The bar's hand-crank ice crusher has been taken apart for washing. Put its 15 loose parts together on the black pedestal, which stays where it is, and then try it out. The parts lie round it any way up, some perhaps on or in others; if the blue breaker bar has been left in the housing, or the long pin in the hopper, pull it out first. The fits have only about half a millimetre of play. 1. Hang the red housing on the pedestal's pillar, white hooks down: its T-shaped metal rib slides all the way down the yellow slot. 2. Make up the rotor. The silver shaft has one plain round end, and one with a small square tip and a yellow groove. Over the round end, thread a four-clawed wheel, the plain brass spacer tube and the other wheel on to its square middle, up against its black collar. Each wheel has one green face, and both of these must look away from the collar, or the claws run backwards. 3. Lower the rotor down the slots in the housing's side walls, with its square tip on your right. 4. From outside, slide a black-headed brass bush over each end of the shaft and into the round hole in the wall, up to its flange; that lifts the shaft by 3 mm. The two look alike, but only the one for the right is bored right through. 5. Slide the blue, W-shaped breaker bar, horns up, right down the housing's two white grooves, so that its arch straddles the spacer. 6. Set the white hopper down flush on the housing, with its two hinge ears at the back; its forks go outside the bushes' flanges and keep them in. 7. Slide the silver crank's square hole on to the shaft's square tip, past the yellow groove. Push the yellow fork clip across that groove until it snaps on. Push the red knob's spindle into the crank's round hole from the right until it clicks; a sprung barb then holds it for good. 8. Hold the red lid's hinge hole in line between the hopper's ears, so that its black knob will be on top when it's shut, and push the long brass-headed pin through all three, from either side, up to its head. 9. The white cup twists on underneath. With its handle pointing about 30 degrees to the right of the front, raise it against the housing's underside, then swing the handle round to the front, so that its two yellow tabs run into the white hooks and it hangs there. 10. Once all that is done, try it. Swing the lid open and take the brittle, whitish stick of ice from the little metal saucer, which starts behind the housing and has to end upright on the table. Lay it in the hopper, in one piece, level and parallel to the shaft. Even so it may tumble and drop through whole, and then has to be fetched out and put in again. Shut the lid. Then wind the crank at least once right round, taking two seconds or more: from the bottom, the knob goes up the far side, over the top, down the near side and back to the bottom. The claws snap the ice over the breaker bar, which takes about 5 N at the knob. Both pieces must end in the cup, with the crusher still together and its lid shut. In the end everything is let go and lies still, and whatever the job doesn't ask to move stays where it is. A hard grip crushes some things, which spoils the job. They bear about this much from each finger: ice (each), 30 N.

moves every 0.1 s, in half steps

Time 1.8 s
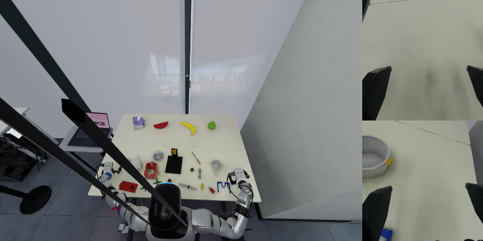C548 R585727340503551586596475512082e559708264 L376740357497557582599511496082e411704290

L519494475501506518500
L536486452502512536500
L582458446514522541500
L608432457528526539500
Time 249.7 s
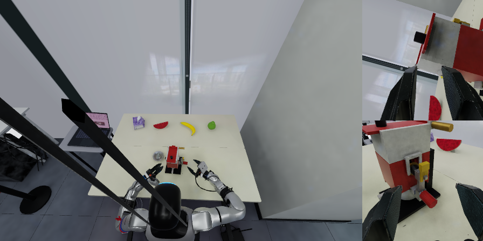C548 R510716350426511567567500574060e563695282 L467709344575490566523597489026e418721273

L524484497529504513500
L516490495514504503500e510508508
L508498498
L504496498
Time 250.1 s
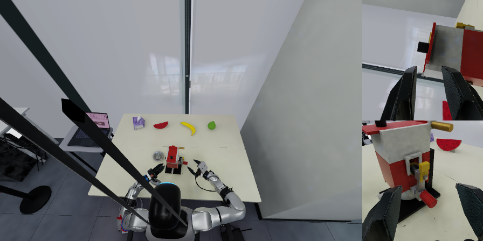C548 R510716350426511567567500574060e563695282 L469707344576487564519598498026e419722274

hold
L502496500
hold
hold
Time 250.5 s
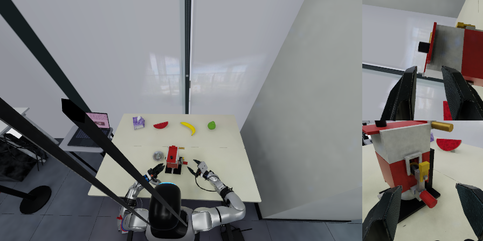C548 R510716350426511567567500574060e563695282 L469707344576486563519598499026e419722274

hold
hold
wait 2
L512500507
L523498515
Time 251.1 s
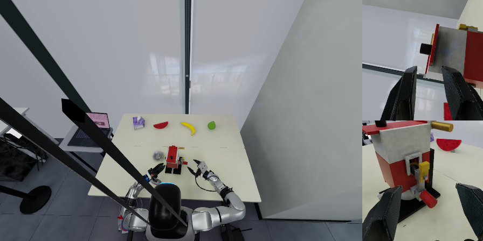C548 R510716350426511567567500574060e563695282 L470706345576485563521598499026e420723275

L525500521
L525504521
L523506519
L523504519
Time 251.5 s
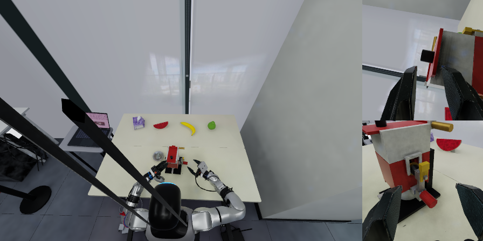C548 R510716350426511567567500574060e563695282 L475705348576484563521598499026e423724279

L515506513
L506506506
L502494504486504491500
L502478504473508477500
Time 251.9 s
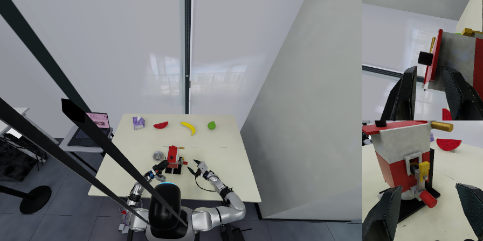C548 R510716350426511567567500574060e563695282 L476705349576486563523597494026e424724281

L502462508462512464500
L502456510460514460500
L505450518458518456500
L505450526454520454500
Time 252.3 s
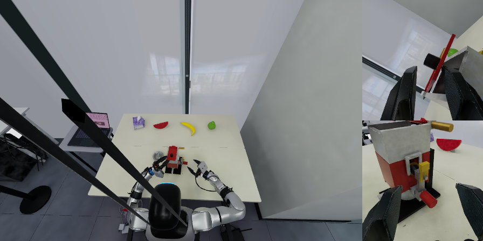C548 R510716350426511567567500574060e563695282 L478697352578481560544584468026e426724286

L504450536452520454500
L502454542452520454500
L504458548454522456500
L504460552454524456500
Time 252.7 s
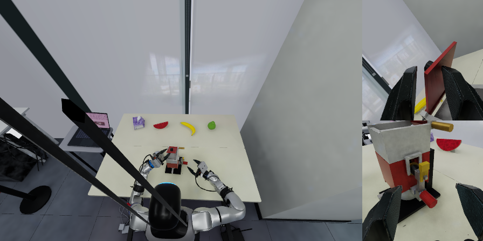C548 R510716350426511567567500574060e563695282 L479688358580474555558556442026e430721295

L503466556456524458500
L503470558456526460500
L505478562456526462500
L505482566456528460500
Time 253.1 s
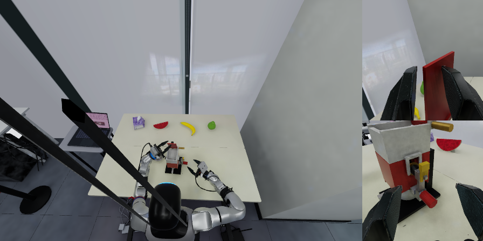C548 R510716350426511567567500574060e563695282 L481681368580467550558523422026e436716305

L507490562456530462500
L505496558456530464500
L504502548461526470500
L504504542465524472500
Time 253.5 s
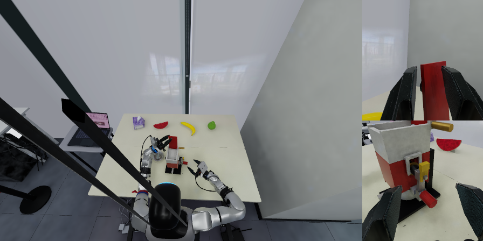C548 R510716350426511567567500574060e563695282 L482680378580461545545490411026e442708313

L505502524479516483500
L504500508490508494500
L504496498
L506490496
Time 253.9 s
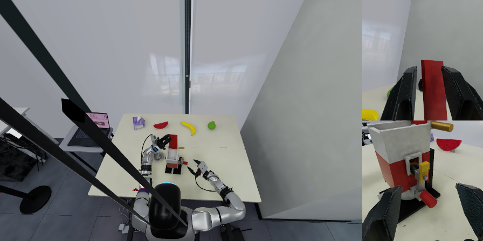C548 R510716350426511567567500574060e563695282 L482681380580461545540480411026e443705315

L504490496
L504490496
L506492496
L504494498
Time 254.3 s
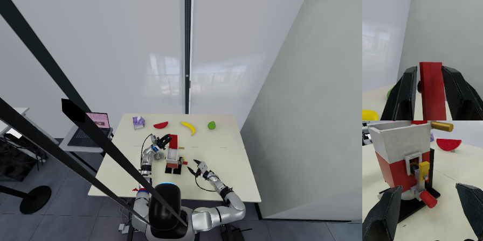C548 R510716350426511567567500574060e563695282 L482681380581461544540481410026e443705315

L504496500
hold
hold
hold
